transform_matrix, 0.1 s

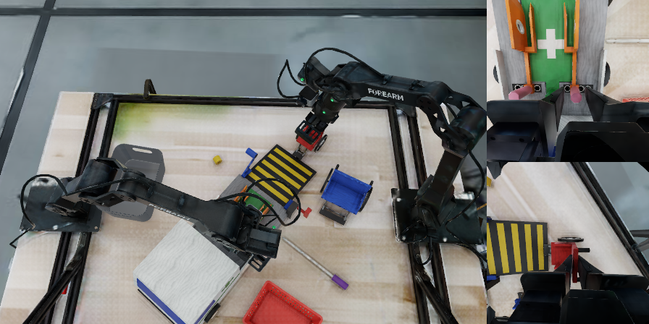R 237 -178 96, 10 15 -98, 79 -61 -1, 7. L -87 20 72, 13 -10 -99, -61 -80 0, 31. Camera -309 -5 1013, 42 2 -91, 3 -100 -1
right matrix: 0.599 0.794 0.103 0.237 0.781 -0.607 0.146 -0.178 0.178 -0.007 -0.984 0.096; gripper: 0.007
left matrix: 0.784 -0.606 0.131 -0.087 -0.598 -0.795 -0.101 0.020 0.165 0.001 -0.986 0.072; gripper: 0.031

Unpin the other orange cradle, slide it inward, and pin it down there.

right matrix: 0.599 0.794 0.103 0.238 0.781 -0.608 0.147 -0.178 0.179 -0.008 -0.984 0.094; gripper: 0.004
left matrix: 0.785 -0.606 0.130 -0.087 -0.597 -0.795 -0.102 0.020 0.165 0.002 -0.986 0.080; gripper: 0.032
